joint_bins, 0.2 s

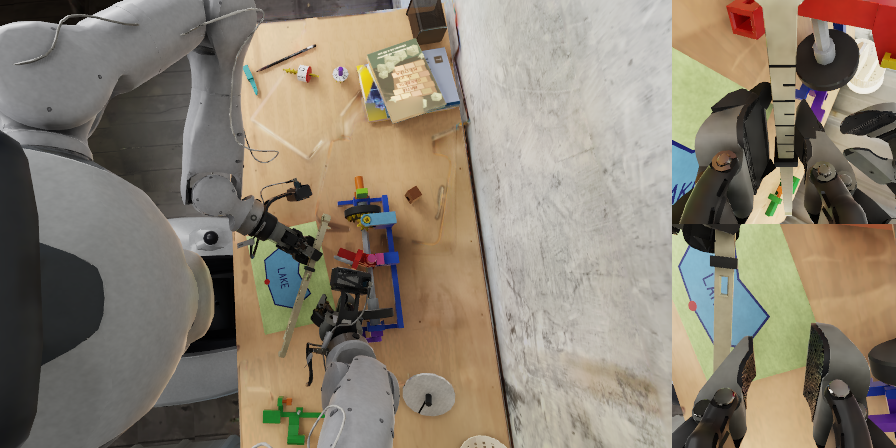R joints 34 -89 -76 -106 27 -22 -11, 302 -23 111, -13 57 -81, 91 -25 -32, 31. L joints 28 -46 41 -118 -51 -23 60, 275 78 76, 74 -48 -48, 41 -24 88, 11. Camera 310 -26 949, 2 19 -98, 99 -10 0

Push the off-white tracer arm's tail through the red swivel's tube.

128 113 130 163 118 115 143 76 131 141 123 109 94 117 124 0
